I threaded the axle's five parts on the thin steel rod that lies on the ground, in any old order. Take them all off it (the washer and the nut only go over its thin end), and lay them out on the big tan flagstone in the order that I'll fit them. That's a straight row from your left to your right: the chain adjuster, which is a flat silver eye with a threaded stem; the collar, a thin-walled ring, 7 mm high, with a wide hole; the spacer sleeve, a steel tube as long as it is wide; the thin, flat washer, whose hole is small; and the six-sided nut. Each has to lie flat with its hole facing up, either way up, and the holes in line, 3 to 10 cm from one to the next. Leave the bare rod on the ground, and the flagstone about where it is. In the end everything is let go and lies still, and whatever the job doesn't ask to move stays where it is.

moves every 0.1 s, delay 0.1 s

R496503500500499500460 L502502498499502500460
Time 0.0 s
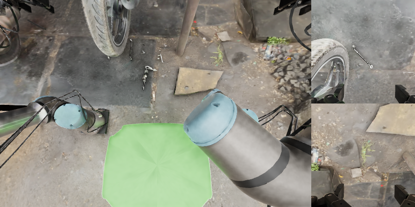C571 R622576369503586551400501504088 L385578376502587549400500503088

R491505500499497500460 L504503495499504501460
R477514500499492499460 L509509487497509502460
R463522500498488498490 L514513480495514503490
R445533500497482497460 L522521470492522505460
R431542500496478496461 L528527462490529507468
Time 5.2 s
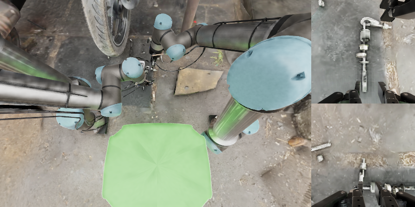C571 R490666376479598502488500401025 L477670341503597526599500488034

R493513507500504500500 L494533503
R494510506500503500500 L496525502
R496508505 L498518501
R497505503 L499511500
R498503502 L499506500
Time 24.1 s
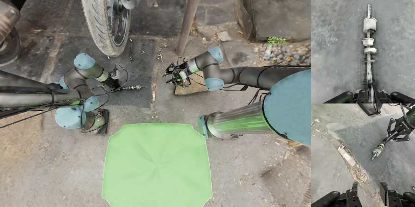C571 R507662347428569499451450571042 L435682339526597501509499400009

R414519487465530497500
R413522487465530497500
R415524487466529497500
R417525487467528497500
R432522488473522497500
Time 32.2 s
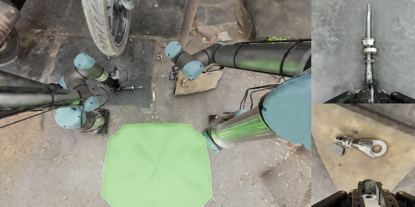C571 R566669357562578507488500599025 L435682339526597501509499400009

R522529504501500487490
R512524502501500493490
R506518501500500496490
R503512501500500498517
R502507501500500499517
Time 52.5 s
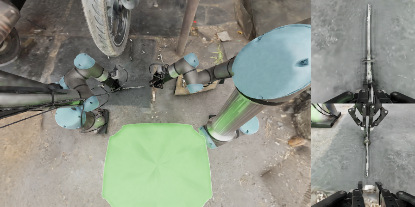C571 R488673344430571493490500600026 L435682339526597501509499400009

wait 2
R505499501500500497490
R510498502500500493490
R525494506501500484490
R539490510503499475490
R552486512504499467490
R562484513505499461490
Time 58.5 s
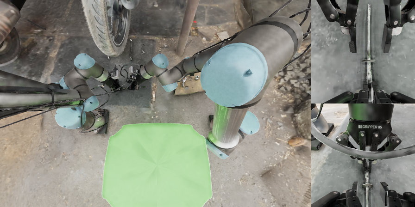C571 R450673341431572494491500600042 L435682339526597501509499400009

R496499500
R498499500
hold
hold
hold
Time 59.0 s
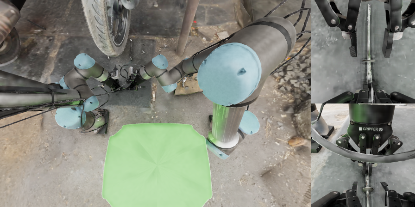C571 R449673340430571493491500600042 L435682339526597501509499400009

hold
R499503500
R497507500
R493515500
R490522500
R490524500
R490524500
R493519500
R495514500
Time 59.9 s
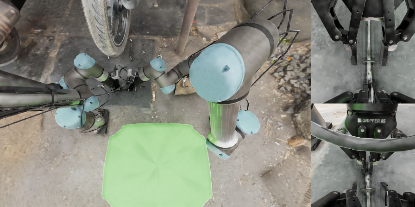C571 R446678340430571493491500600042 L435682339526597501509499400009

R498509500500500500460
R499506500500500500460
R500503500500500500460
hold
R505500500500500500466
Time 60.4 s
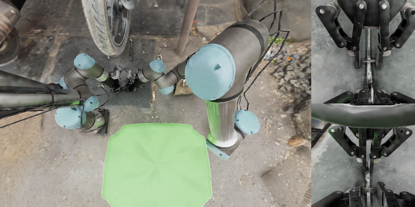C571 R445681340430571493491500600029 L435682339526597501509499400009

R509499501500500499476
R523499502500500499476
R536499503500500499476
R549499505
R557499505
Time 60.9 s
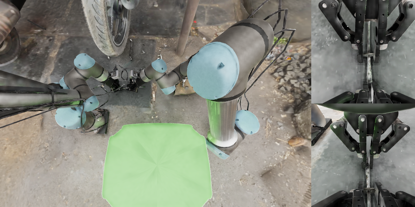C571 R450681341430571493491500600024 L435682339526597501509499400009

R562499506
R565499506
R566499506
R567499506
R564491505
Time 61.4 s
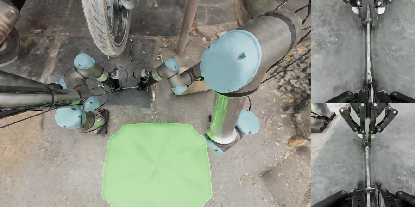C571 R468681343430571493490500600024 L435682339526597501509499400009

R562483505
R552477504
R543473503
R529479502
R519485501
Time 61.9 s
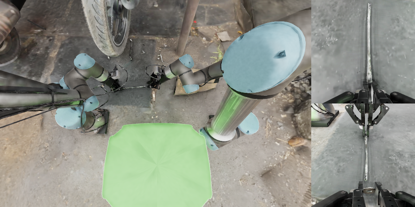C571 R485676344430571493491500600024 L435682339526597501509499400009

R511491500
R506496500
R503498500
R502499500
hold
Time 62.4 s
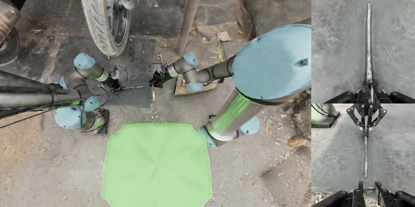C571 R488673345430571493491500600024 L435682339526597501509499400009

hold
hold
hold
R507499501500500497490 L500500500500500500532
R515497502501500493490 L500500500500500500532
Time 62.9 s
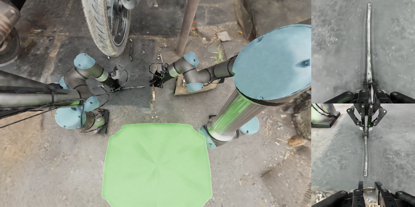C571 R488673344430571493491500600024 L435682339526597501509499400009

R538493505501501483490 L500500500500500500532
R558489509502501474490 L500500500500500500532
R579485512502501465490 L500496500500500500528
R595482514503501458490 L500493500500500500512
R603482515503502455490 L499481500
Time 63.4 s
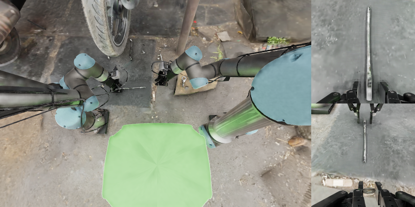C571 R501671346445583495492501600024 L435682339526597501509499400041

R607481515503502453490 L498471501500500501500
R607483515503502453490 L493456500500500503500
R606485515503502453490 L488445500500500506500
R602488515502502455490 L477433499500500511500
R599491514502502456490 L469425498500500515500
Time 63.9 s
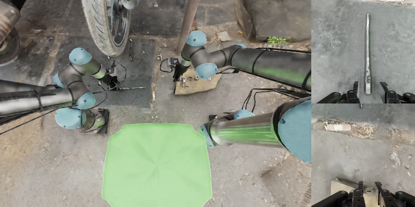C571 R535667351495600498495502600024 L433671339522597501509499400040

R596496514502501458490 L462423497499500518500
R595499515503501458490 L458423496499499519500
R594504515503501458490 L463437497499499516500
R593507515503501458490 L469450497499499513500
R582515513502501463490 L479467498500500509500
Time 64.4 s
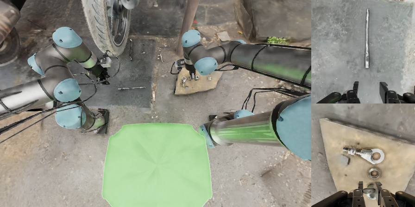C571 R562666355534594500497501600024 L424651338506600500509499400040

R571522511502501468490 L487480499500500505500
R550527508501501477490 L494489500
R533530505501501485490 L497494500
R519525503501501491490 L499497500
R510519502501500496490 L500498500
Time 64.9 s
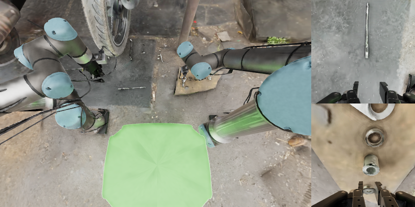C571 R581673358561579501498501600024 L420645338500600500509500400040

R505512501500500498519
R502507501500500499519
R501504500500500499519
R500503500500500500519
R500502500500500500518
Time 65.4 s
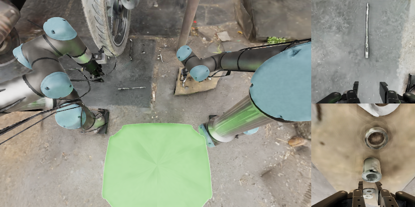C571 R583676358563578501498500600039 L420645338500600500509500400040

hold
hold
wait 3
R500496500
R500492500
R501481500500500502500
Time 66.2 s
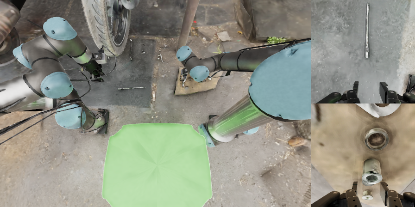C571 R583677358563578501498500600042 L420645338500600500509500400040

R501471500500500504500
R504458498500501510500
R506449495500501515500
R510442492501501524500
R513438489501502530500
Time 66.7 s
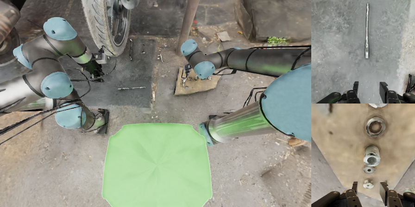C571 R584666357555583500499501600042 L420645338500600500509500400040

R515436486501502536500
R516436483501502540500
R515441484501501539500
R514445485502501537500
R510455489502501530500
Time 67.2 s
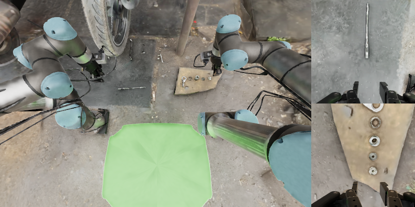C571 R588650353524597498501502600042 L420645338500600500509500400040

R508465492502501523500
R505476495502501515500
R503485498501500508500
R502491499501500504500
R501495500
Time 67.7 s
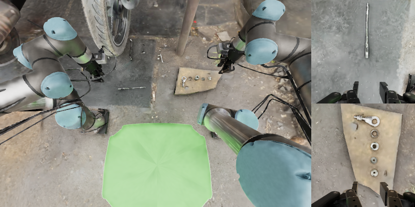C571 R590640350501600500502500600042 L420645338500600500509500400040

R501497500
R500498500
hold
hold
hold
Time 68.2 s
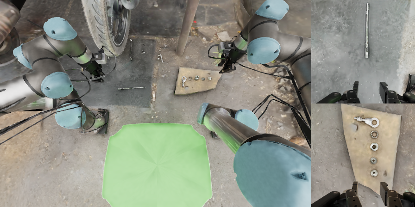C571 R591640350500600500502500600042 L420645338500600500509500400040

hold
hold
hold
hold
hold
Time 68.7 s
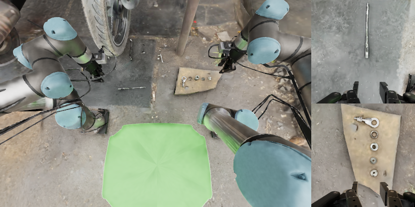C571 R591639350500600500502500600042 L420645338500600500509500400040

hold
hold
hold
hold
hold
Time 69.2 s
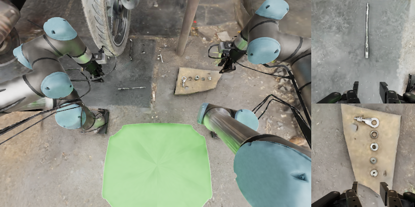C571 R590639350500600500502500600042 L420645338500600500509500400040

done
